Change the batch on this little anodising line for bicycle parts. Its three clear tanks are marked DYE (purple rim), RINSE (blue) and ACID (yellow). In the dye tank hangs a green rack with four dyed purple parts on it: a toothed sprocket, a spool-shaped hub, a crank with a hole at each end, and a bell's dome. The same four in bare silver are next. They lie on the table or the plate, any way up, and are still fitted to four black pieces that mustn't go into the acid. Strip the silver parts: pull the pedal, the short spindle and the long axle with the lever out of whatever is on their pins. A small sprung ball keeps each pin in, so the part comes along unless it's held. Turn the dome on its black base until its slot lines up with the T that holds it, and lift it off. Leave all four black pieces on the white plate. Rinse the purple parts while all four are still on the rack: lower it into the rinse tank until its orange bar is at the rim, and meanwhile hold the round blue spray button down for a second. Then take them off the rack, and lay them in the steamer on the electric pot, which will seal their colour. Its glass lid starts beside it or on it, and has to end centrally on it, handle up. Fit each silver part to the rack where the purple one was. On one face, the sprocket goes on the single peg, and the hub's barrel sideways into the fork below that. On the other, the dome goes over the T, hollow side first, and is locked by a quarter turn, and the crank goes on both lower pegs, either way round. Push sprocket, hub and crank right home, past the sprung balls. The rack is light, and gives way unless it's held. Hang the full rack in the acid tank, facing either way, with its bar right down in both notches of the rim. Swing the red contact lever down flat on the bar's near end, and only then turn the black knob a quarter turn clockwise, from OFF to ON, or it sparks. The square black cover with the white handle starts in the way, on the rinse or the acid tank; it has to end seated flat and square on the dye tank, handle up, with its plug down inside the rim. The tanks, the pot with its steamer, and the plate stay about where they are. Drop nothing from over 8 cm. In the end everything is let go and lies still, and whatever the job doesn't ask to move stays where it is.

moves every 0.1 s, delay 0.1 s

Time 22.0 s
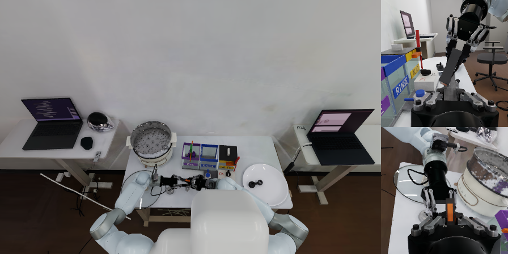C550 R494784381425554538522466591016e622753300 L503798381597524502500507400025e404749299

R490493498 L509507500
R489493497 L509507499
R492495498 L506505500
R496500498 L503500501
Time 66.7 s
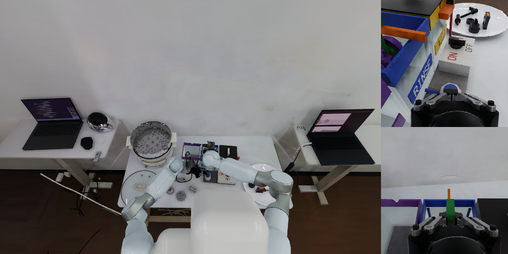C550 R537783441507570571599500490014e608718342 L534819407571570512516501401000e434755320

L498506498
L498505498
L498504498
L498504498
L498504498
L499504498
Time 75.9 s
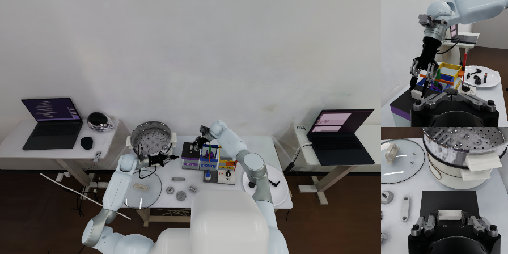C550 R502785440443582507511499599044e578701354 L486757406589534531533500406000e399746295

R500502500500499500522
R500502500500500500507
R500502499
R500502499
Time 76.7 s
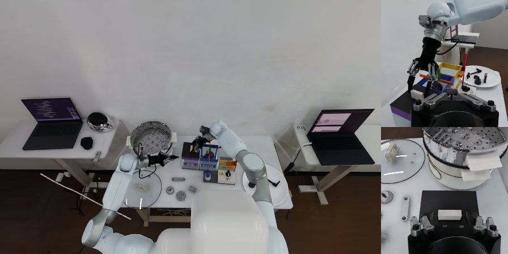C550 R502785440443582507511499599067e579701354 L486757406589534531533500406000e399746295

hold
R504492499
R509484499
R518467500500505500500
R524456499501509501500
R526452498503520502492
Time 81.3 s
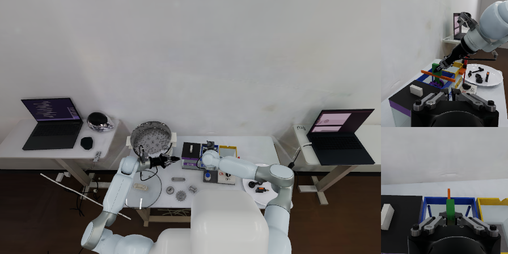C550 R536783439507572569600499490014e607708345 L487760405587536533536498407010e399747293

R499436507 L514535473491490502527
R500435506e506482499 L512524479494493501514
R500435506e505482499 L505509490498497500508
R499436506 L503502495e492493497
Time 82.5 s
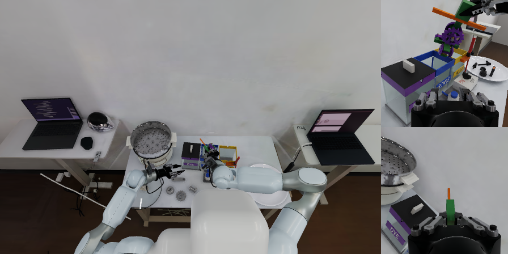C550 R525741412478544587571446545014e628687331 L491775397580543542551489415043e396747280

R495497460519468476490e524465469
R496502465520468476490
R497513470520468477490 Le492490502
R497521473519468477490 Le491489502
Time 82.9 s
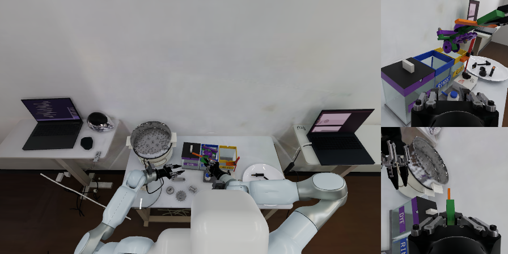C550 R520743393449535579522417551014e636676321 L491775396580543542551488415043e396747281

R499531478519468476490
R499536483520468475490
R498543485520468475490
R496544484520467475490e475487523
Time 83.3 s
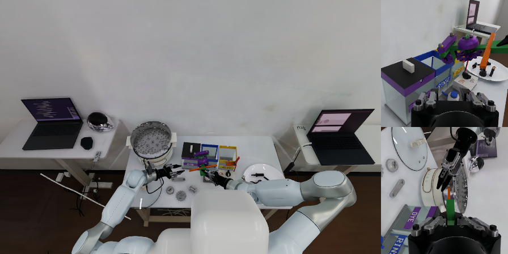C550 R518758381428539558471408526014e634668320 L491775396580543542551489415043e394744281

R495545484520466476490e470489526 Le493490502
R494544485519467477490 Le492490502
R495534489515475482490
R494522492510482487490
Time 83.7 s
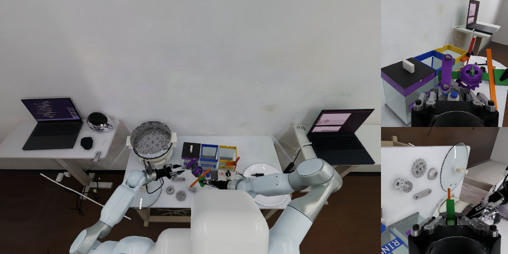C550 R517777373422552534440422483014e623663330 L491775396580543542551489415043e392742282

R496509499506491494490
R497500503503497499490e497500502
R498496505
R497495506
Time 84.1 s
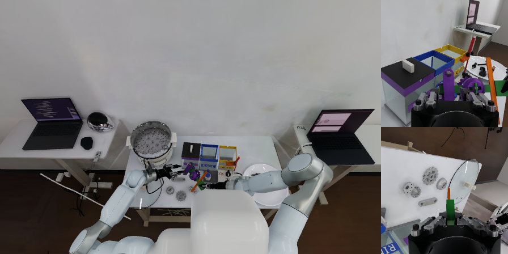C550 R516783370423558528436429472014e617662334 L491775396580543542551488415043e392742282

R496494506
R497494505
R498495504
R498496503
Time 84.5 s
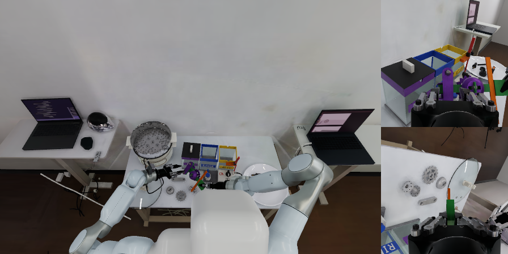C550 R516782371423557528436428472014e617662334 L491775396580543542551488415043e392742282

R499497502
hold
hold
hold
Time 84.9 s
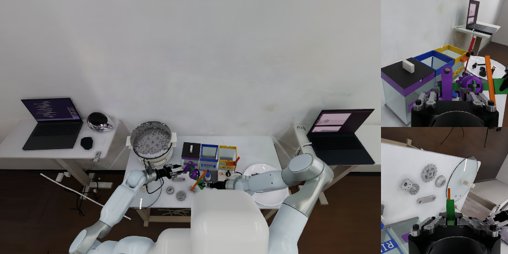C550 R516781372423557529437428471014e618662334 L491775396580543542551488415043e392742282

hold
L503503503499499500500
L506506506
L514511510498499500500
L517516513498498500500
L516512510
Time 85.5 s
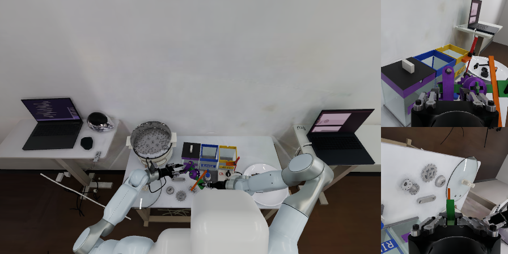C550 R516781372423557529437428471014e618662334 L495777399580543542552487415043e395744285

L510509507e503500511
L503505504499500501460e498495508
L500503501499500501460
L499502501500500500468
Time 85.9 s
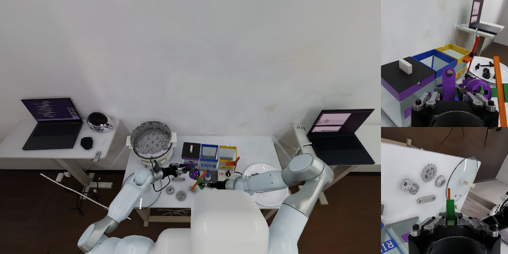C550 R516781372423556529437428471014e618662334 L499780401579544542552487416029e397746288

L499502500500500500475
L499502500499500500475
L499503499499500500475
L499502500
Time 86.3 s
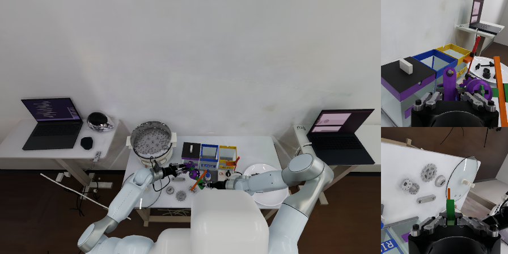C550 R516781372423556529437428471014e618662334 L499780402579544542552487416026e397746288

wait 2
L497499499
L495496498
L490490496
L486485495
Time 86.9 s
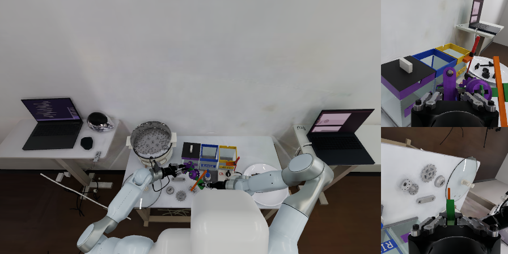C550 R515781371422556529437428471014e618662334 L497779401580544542552486416026e396745288

R501501501 L477477498501500502490
L470472503501500503490e479471499
L463474526502502507490e486472520
L461482545502504511490
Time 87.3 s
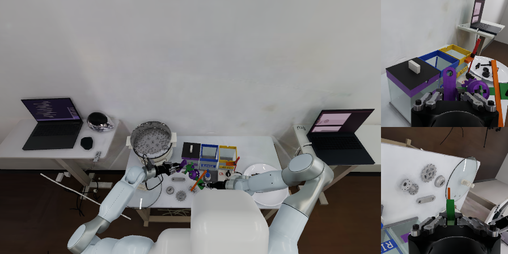C550 R515781372423556529437428471014e618662334 L488772401578547541552487416026e391738288

L457486558502502512490
L457485560502502511490
L457485559501502511490
L457484560501502511490
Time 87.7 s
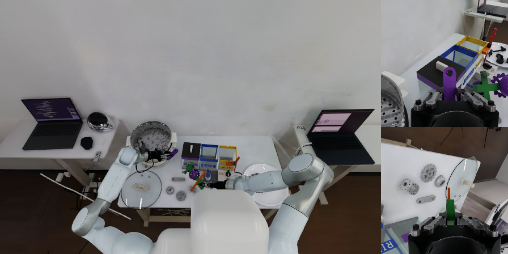C550 R516781372423556529437428471014e618662334 L472768421572559538549497413026e393730305

L458487557502503512490
L459490556502503513490
L463501548501503516490
L468510541501504518490
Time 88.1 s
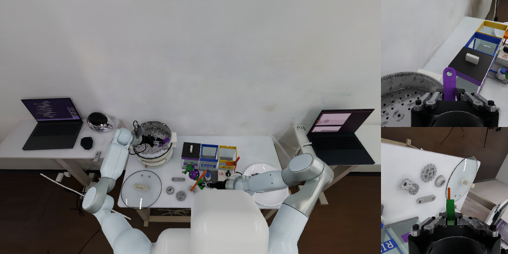C550 R516781372423556529437428471014e618662334 L456766443561571535543508410026e402720325

L479533526501506524490
L487550515501507528490
L498554505501508523490
L501549502501506516490
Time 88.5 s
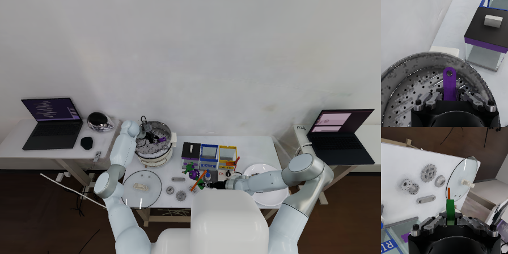C550 R516781372423556529437428471014e618662334 L449781452537587533530522407026e412714337

L499535500500503508490
L501523498
L499508500500500500514
L499503500500500500514
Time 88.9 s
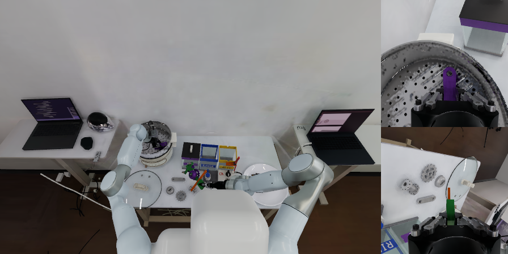C550 R516781372423556529437428471014e618662334 L448793453529590532524526406026e416716339

L501500500500500500512
hold
hold
hold
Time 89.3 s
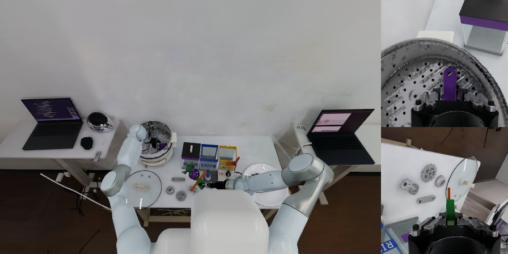C550 R516781372423556529437428471014e618662334 L448794453529590532524525406038e416717339

hold
L499490498
L497482496
L491463492
L490449489
L497445484500502500500
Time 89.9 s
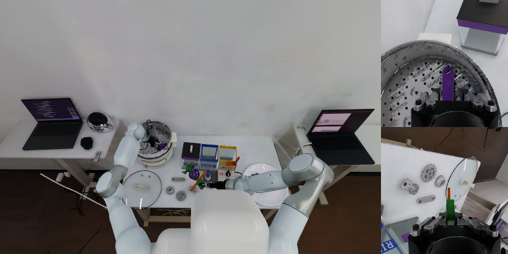C550 R516781372423556529437428471014e618662334 L446785449528591531524524406038e412714336

L507449478499503501500
L525460466496506501500
L537469456493508502500
L540489455493509502506
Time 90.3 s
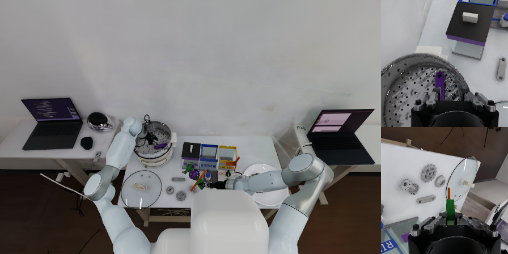C550 R516781372423556529437428471014e618662334 L450768438529592525520520404038e404708332

L536502460494508502506e492488496
L529526463494506502505e494494496
L523539468495506503500
L521554470494505502500
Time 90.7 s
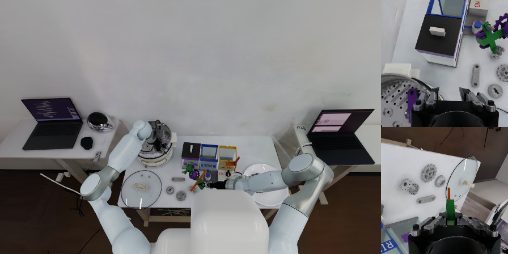C550 R516781372423556529437428471014e618662334 L464771423528595515510512401043e402706331

L520563472494504501500
L521567472494504501500
L520566472495505501500e509520501
L520565473495505501500e511520502
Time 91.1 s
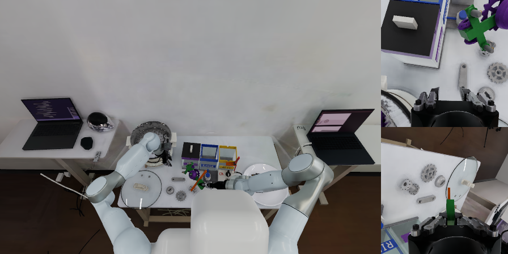C550 R516781372423556529437428471014e618662334 L472795412527596507504506400044e404714330

L517565473495504502500
L513550480496502501500
L508536485497502501500
L502516494
